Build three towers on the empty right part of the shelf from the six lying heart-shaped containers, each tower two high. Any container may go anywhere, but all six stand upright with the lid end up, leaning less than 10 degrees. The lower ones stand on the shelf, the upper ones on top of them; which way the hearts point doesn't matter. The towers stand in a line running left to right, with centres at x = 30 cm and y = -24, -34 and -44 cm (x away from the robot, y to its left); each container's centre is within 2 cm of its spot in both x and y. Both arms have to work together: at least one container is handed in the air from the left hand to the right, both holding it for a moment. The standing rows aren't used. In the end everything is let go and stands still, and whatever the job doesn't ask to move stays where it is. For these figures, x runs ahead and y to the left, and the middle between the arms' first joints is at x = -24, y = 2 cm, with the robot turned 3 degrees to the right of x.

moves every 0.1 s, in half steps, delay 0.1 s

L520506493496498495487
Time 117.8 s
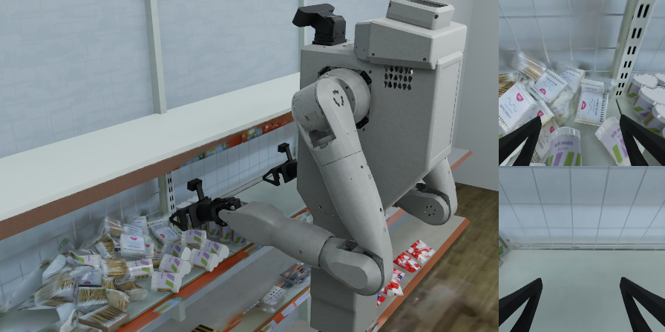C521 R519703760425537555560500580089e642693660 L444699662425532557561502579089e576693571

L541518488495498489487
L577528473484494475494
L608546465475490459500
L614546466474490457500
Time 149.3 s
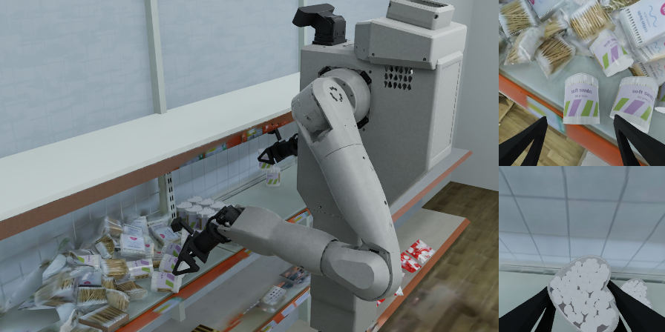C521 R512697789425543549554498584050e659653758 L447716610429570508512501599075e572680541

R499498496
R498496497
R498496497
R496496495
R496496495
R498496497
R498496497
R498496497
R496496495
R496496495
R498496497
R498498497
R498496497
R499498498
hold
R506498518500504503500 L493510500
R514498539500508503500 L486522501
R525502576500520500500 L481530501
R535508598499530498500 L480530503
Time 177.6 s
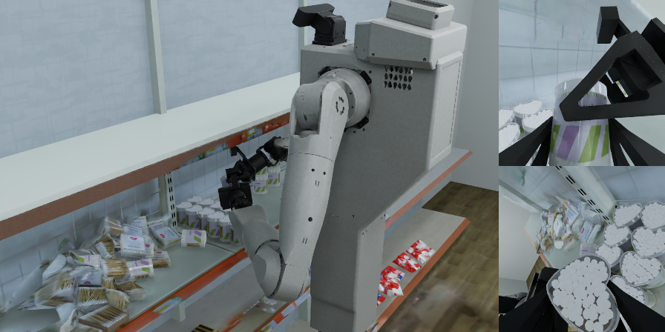C521 R480693709422542454496570571050e630679749 L483695711481500598597487519058e524690553

R500502503502502499495
R498502501502500499505
hold
hold
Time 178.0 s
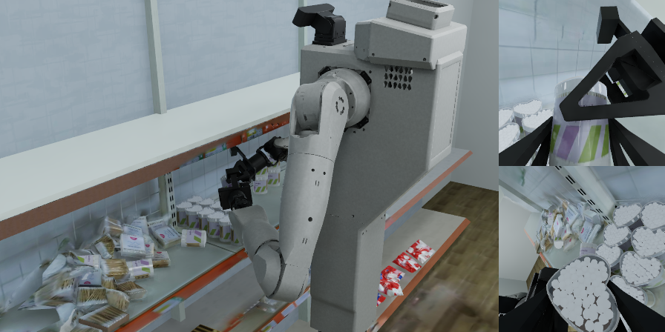C521 R480693709422543454496570571050e630679749 L483695711481500598597486519058e524690553

R500502503 L499502498500500500532
R498502504 L500502497500500500532
R498500521 L503502478500500500521
R497498537 L505502459
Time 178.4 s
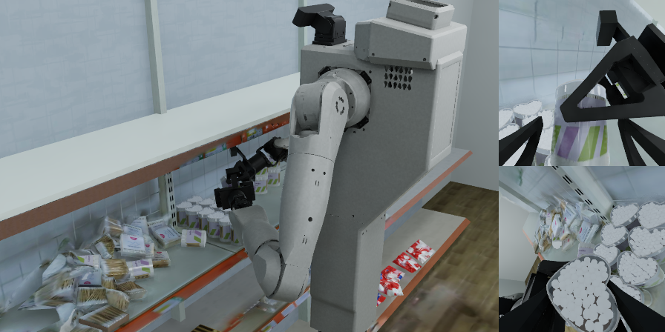C521 R480694710422543455497570572050e630679749 L483695711481500598597486519085e524690553

R506504565515508504500 L493512429488506501500
R507504550517508503500 L492520439486506501500
R517508554525510504500e528470524 L480520425481508504500
R514506529517506503500e520480517 L488514447486506501500
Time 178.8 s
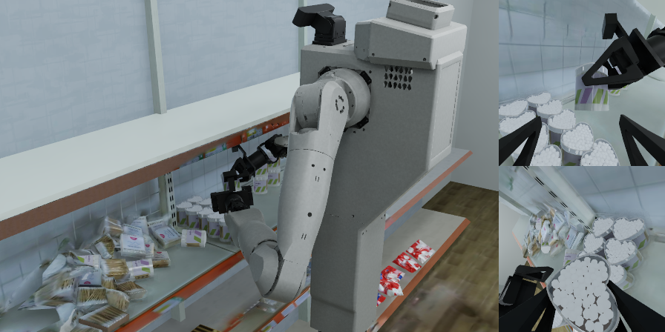C521 R479694720420545461499564577050e631676752 L482696701483503598598488518088e521684543

R524510537528510504500 L479518444477512502500
R519508526522508503500 L472522451472512503500
R528512534532512504500 L454524444466514505500
R520510520522508503500 L459514451472512506500e452454468
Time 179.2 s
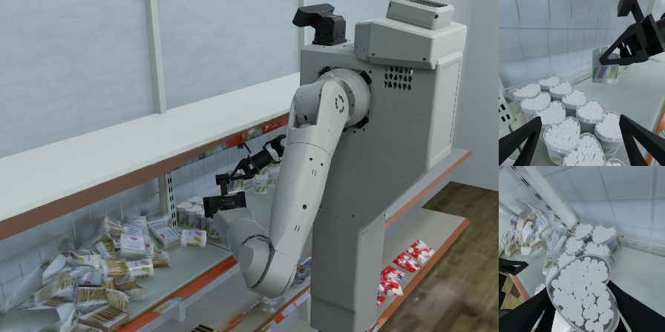C521 R483696728416549477504547588050e637672754 L476699690489520597599492513088e513675534

R524512527531512505500 L445520446465516506500e439444470
R519512519521508502500 L460514462474512504500
R526518528531512505500 L447520452466516505500
R519510519521508505500 L457516462475510503500
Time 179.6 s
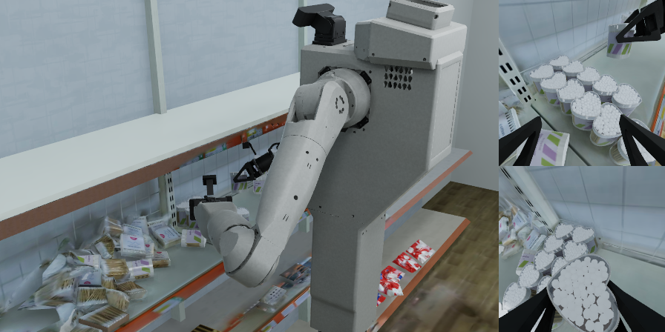C521 R486699734413549494510529595050e641670754 L467702681498539592600497504088e502665529

R521516522524510505500 L442522458470510507500
R524524527532512504500e524502485 L433530450463514507500
R522526531534514505500e523504483 L438536459472514506500
R524532520524510502500 L439536470485506506500
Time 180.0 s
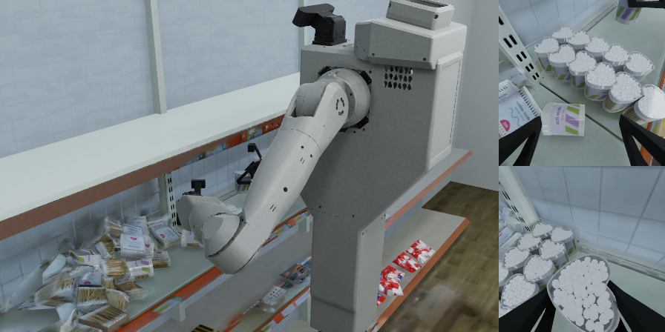C521 R490702741412545512518509598050e645669753 L458708673505558582600499495088e492658528

R518526514514506502500 L467534489494500502500
R512518516506504501500 L496530501
R505508511 L506516505
R504502505 L507508502
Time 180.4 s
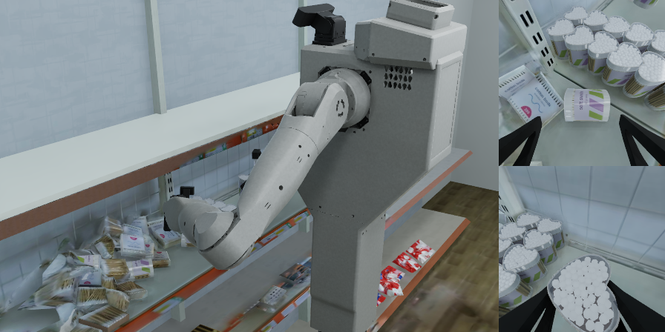C521 R493707743412543519521501598050e647669752 L451713671504562579600501494088e489656529

hold
hold
hold
hold
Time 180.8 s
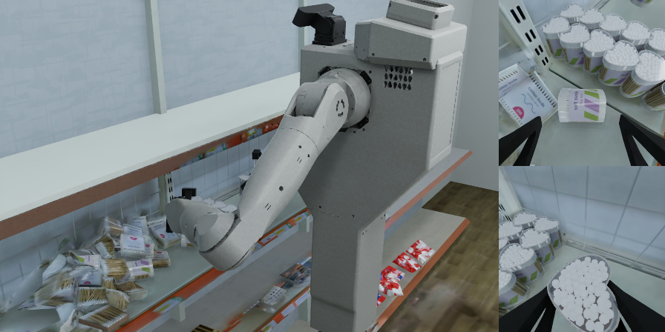C521 R493707744412543520522500598050e647669752 L452714671505562579600500494088e490657529

hold
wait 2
R499504523500504500500 L504512505
R498508548500508500500 L507522510
R498518588502518499500 L505526516500502500500
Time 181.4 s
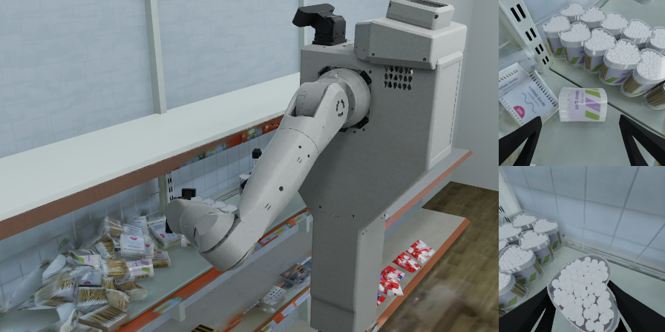C521 R493707746412542521523500597050e647669752 L451715671504562578600501494088e490658530

R498528616502528499500 L508528521
R495540605500526500500 L501526522
R493552582498520501500 L501526522
R494556539497510500500e484530475 L503528520
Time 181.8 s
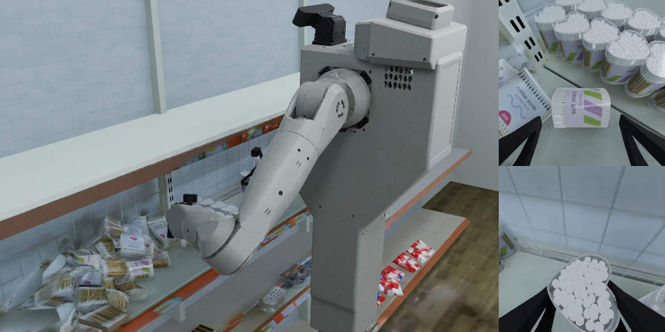C521 R494713768417542536539498592050e646669752 L452721674505562578600501493088e491662534

R495552514e488528474 L504532519
R497540500 L503526518
R499534496 L501522514
R498518497 L500510510
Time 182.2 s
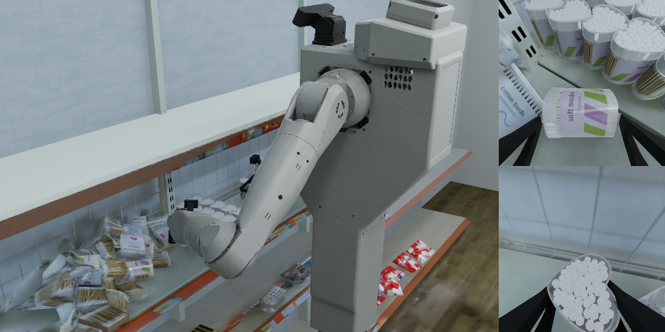C521 R493721771418543538541499591050e644673749 L453727677505562578600501493088e492666537

R498506497 L501502504
R498502497
R498502497
R495500496
R496500495
R498500497
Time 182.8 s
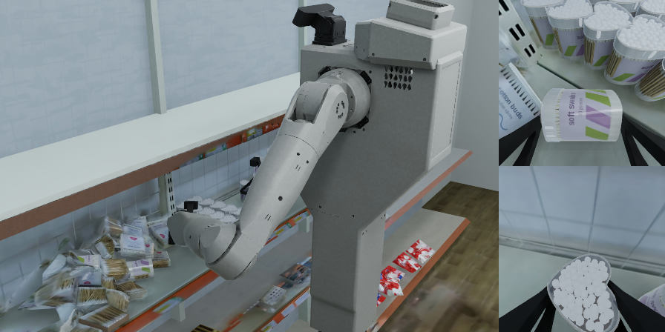C521 R493723771418543538541499591050e644674748 L452728677505562578600501493088e492667538

hold
hold
R499500498500500500540 L501500502500500500495
R500500497500500500540 L503500500500500500495
R510492493500500500528 L503500500500500500490
